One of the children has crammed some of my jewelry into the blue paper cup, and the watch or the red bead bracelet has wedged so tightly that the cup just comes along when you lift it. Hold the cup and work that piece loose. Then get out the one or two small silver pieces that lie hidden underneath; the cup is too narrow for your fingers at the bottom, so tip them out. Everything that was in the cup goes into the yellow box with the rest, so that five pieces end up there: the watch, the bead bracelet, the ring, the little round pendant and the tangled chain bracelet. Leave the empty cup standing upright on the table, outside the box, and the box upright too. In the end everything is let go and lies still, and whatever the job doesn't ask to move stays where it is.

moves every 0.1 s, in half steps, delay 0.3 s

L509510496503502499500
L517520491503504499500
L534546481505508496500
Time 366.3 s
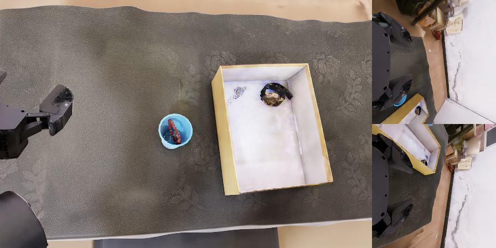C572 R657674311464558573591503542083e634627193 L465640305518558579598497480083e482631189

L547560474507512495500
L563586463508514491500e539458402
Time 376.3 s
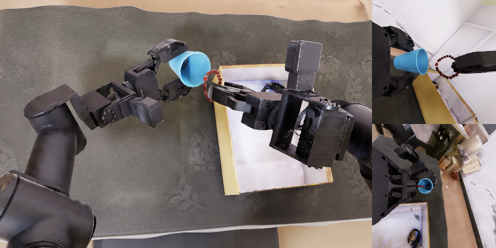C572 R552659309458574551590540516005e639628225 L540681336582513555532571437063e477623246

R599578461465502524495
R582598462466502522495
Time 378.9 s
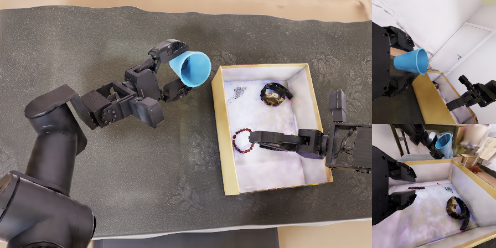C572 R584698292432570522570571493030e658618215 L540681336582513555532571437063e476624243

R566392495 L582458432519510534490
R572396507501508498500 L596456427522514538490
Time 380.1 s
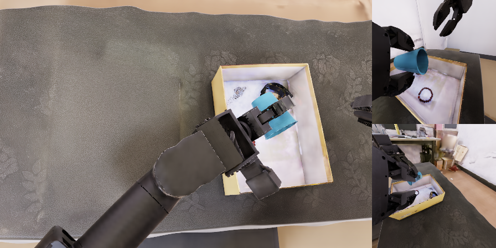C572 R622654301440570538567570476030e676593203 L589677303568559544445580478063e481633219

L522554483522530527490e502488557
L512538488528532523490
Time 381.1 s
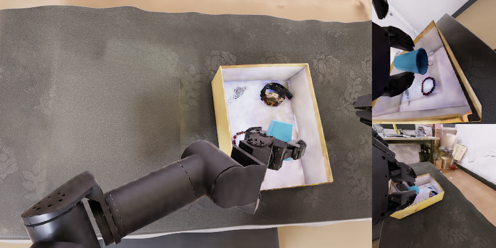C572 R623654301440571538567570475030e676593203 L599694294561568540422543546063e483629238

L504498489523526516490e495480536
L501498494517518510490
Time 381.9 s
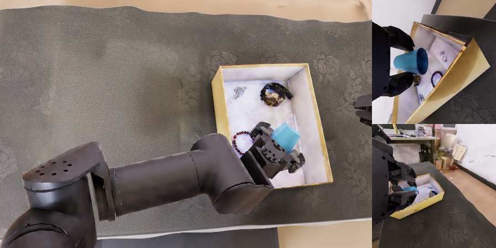C572 R623654301440571538567570475030e676593203 L600693291562568540433518572063e482624247

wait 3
L498492499496494495490
L497486501492488490490
L493470500482476483490
L489456503476466474490
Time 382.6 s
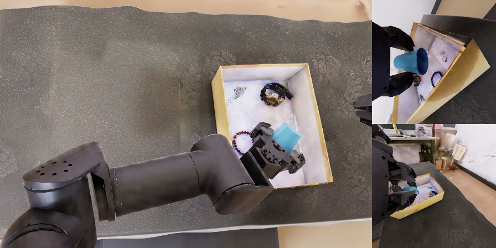C572 R623654301440571538567570475030e676593203 L600693291562567540433519572063e482624246

L482450503471460467490
L474450505467456465490
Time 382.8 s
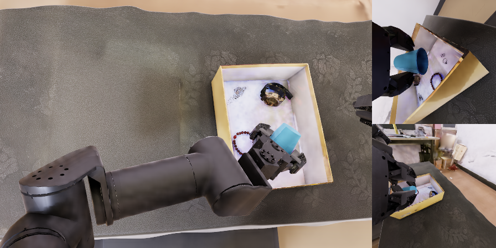C572 R623654301440571538567570475030e676593203 L599689291563566541428530563063e479626242

L464454507467456462490
L462456506465456461490
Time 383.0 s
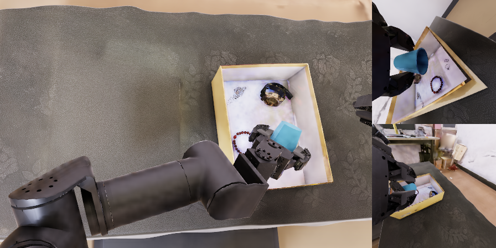C572 R623654301440571538567570475030e676593203 L598685291565563543425541552063e477627238

L453466505465458461490
L452466507466460459490
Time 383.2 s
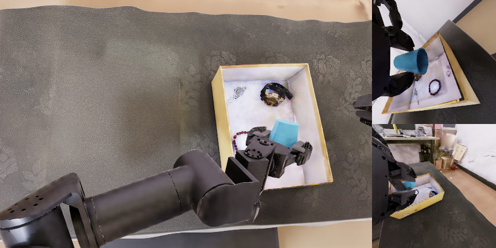C572 R623654301440571538567570475030e676593203 L595680292566559546425556535063e474628232

L445474507465460461490
L442476508464460458490
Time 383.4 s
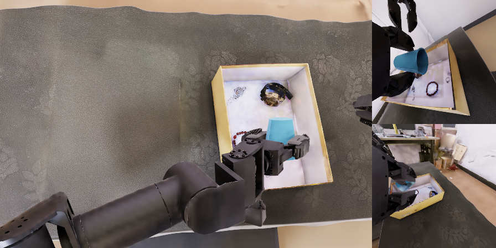C572 R623654301440571538567570475030e676593203 L591676292567556549430570516063e471629225

L439482509465462456490
L435490508464464458490
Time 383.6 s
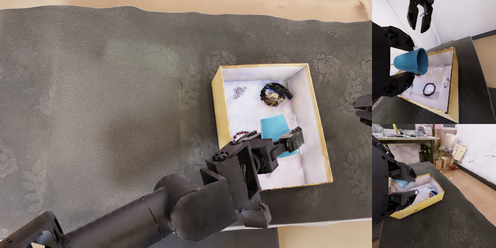C572 R623654301440571538567570475030e676593203 L586673293568552552440580497063e468629218

L432496509463466457490
L431498511464466455490
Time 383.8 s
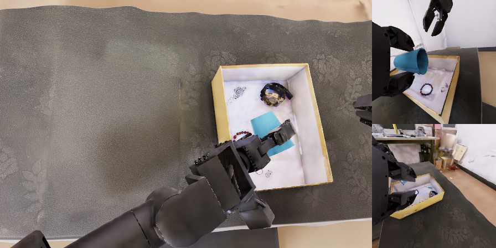C572 R623654301440571538567570475030e676593203 L580671294569548554455587480063e465628212

L430506512465466456490
L431510511465468454490
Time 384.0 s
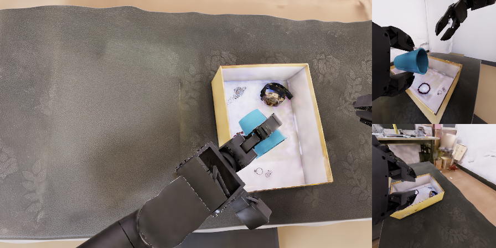C572 R623654301440571538567570475030e676593203 L574670294570544556472589464063e463627206

L431518511465470454490
L428524511464472455490
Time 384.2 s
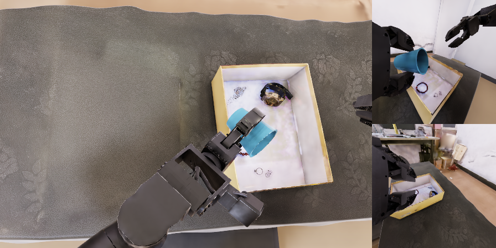C572 R623654301440571538567570475030e676593203 L568670296570540559492587451063e460626202

L434530510465472454490
L435534513466472452490
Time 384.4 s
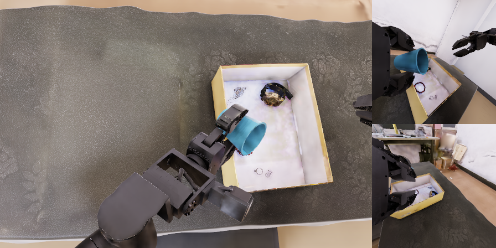C572 R623654301440571538567570475030e676593203 L561672297570536562512579440063e459624198

L438542510464474451490
L440544511465476449490
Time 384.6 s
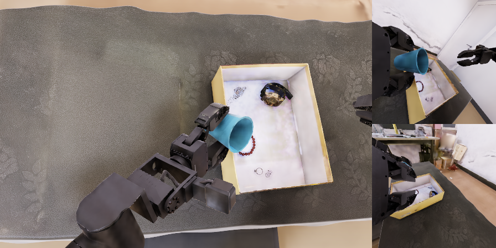C572 R623654301440571538567570475030e676593203 L555674297570532564531567433063e458623196

L446552513465478449490
L450558510465478449490
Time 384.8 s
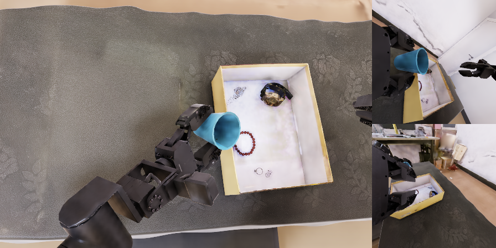C572 R623654301440571538567570475030e676593203 L549678298569528566548551428063e458623194

L458564512472482456490
L461570512477486464490
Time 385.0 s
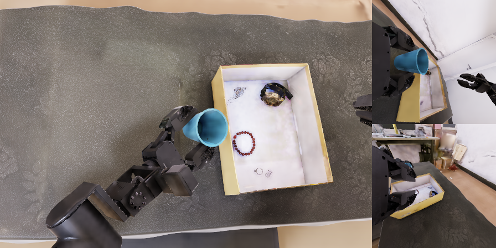C572 R623654301440571538567570475030e676593203 L544684298569524568561531427063e461624194

L470570512485490478490
L479566508493494489490
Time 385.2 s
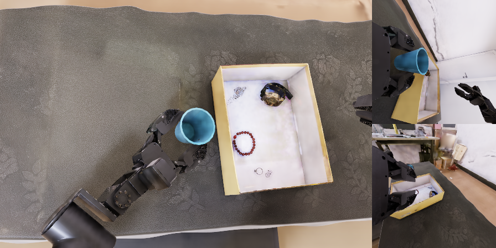C572 R623654301440571538567570475030e676593203 L540690299568520570569513429063e465627196

L490550508
L495536509
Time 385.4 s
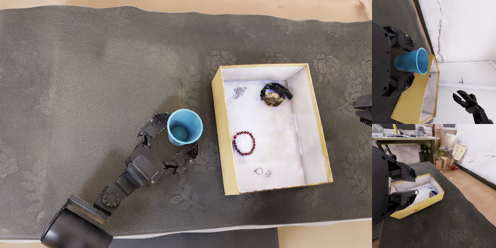C572 R623654301440571538567570475030e676593203 L536697299567518572572502431063e470630199

L500516507
L501508505
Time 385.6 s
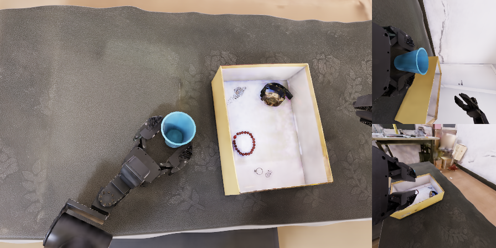C572 R623654301440571538567570475030e676593203 L535703299567518572573500432063e475632203

L501500503
L501498503
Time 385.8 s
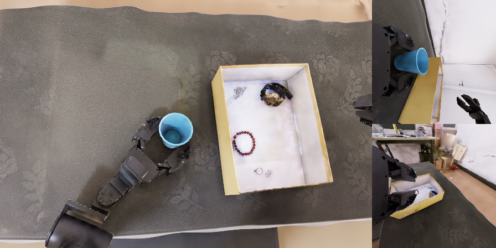C572 R623654301440571538567570475030e676593203 L534706300567518572573500432063e477633206

hold
hold
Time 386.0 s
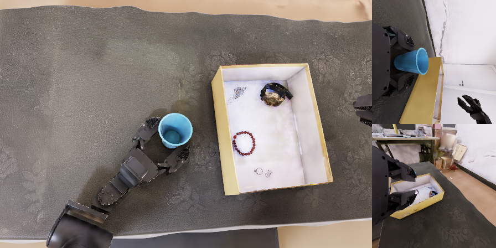C572 R623654301440571538567570475030e676593203 L534706300567518572573500432063e478633206

hold
hold
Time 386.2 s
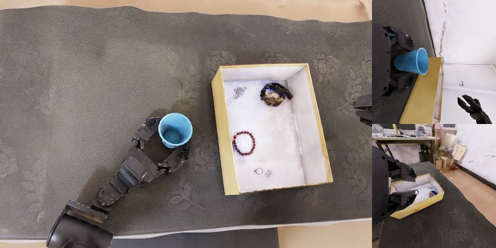C572 R623654301440571538567570475030e676593203 L534706300567518572573500432063e478633207

hold
L502498501500500500521
L500498500500500500521
L500498500500500500518
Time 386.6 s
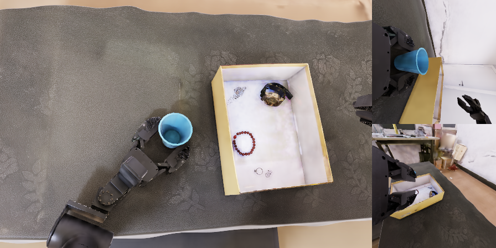C572 R623654301440571538567570475030e676593203 L534706300567518572573500432063e478633207

L497502498500500500510
L490498489
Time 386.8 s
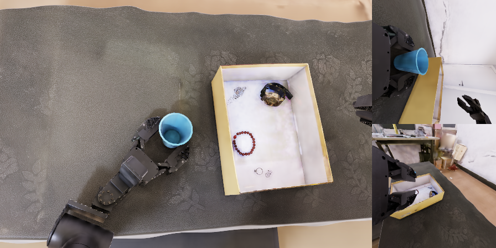C572 R623654301440571538567570475030e676593203 L535706301567518572573500432073e478633207

L481496482
L464488463
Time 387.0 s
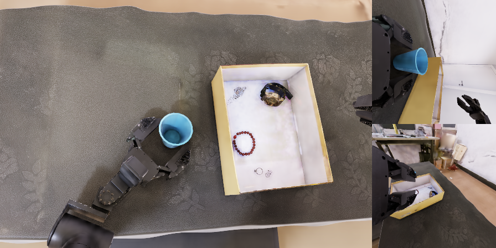C572 R623654301440571538567570475030e676593203 L535706300567518572573500432083e478633206

L450482450
L446476443
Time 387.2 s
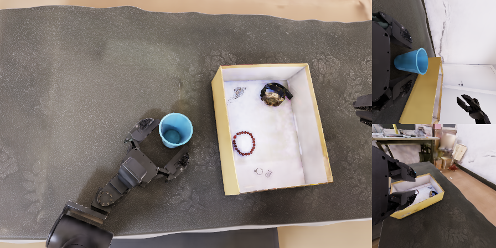C572 R623654301440571538567570475030e676593203 L533705299567518572573500432083e476632205

L448472442
L461476456
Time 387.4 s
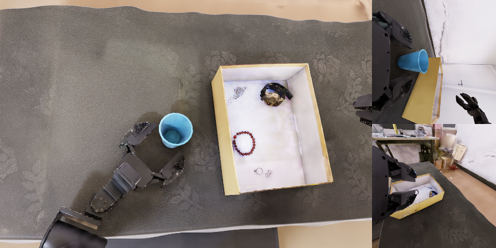C572 R623654301440571538567570475030e676593203 L529703294567518572573500432083e472631201

L473482470
L488488488
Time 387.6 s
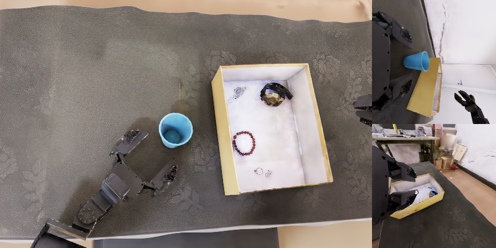C572 R623654301440571538567570475030e676593203 L524701288567518572573500432083e468628196

L492496498
hold
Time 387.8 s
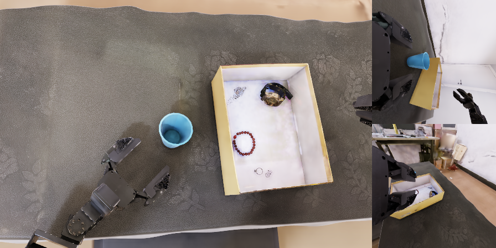C572 R623654301440571538567570475030e676593203 L521699285567518572573500431083e465626193

hold
hold
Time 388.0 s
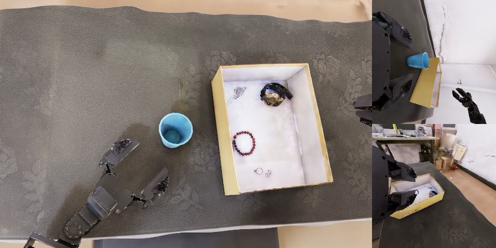C572 R623654301440571538567570475030e676593203 L521699285567518572573500432083e464625192

hold
hold
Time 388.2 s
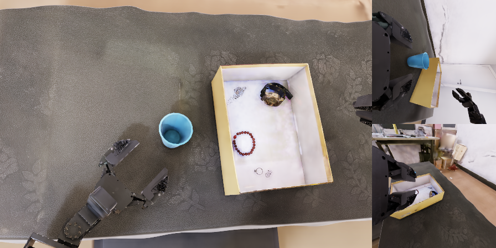C572 R623654301440571538567570475030e676593203 L521699285567518572573500432083e464625192

hold
hold
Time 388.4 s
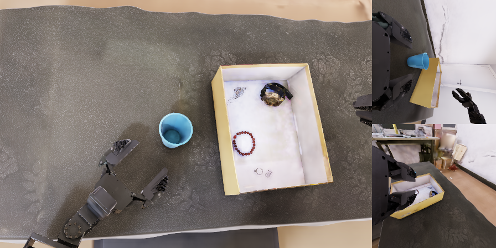C572 R623654301440571538567570475030e676593203 L520698285567518572573500432083e464625192

hold
hold
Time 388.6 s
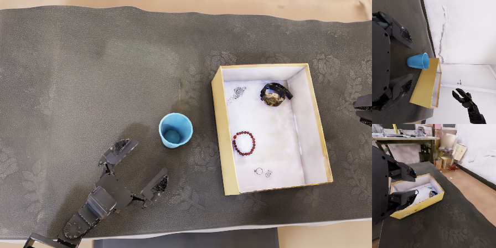C572 R623654301440571538567570475030e676593203 L520698285567518572573500432083e464625192

hold
hold
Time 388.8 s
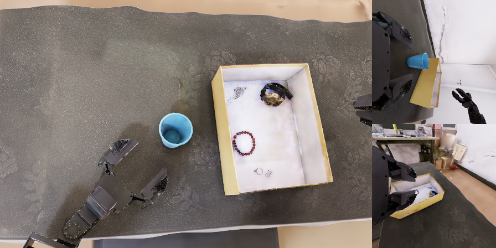C572 R623654301440571538567570475030e676593203 L520698285567518572573500432083e464625192

hold
hold
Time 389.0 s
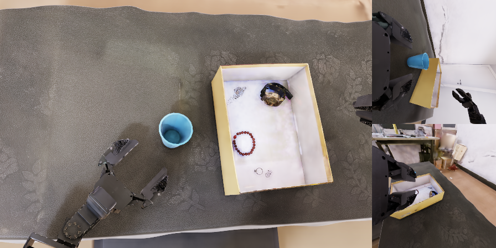C572 R623654301440571538567570475030e676593203 L520698285567518572573500432083e464625192

hold
hold
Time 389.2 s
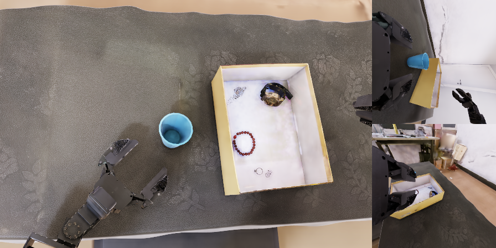C572 R623654301440571538567570475030e676593203 L520698285567518572573500432083e464625192

done
